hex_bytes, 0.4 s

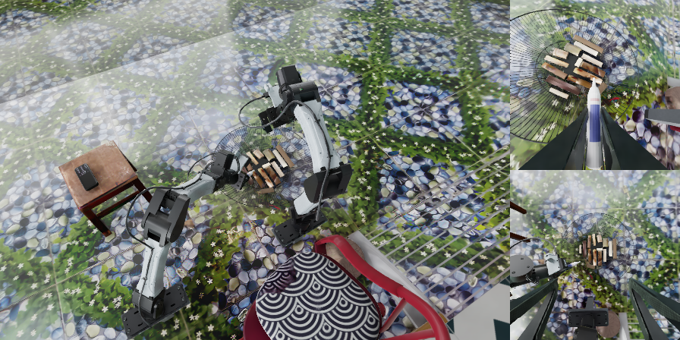R 76 743 659, -23 89 39, 87 1 49, 98. L -36 1013 593, 54 72 42, 76 -22 -61, 17. Camera 1205, 0 85 53, 100 0 0

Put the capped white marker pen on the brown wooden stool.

7F882182B81680E80B000871475449A128826BCE58
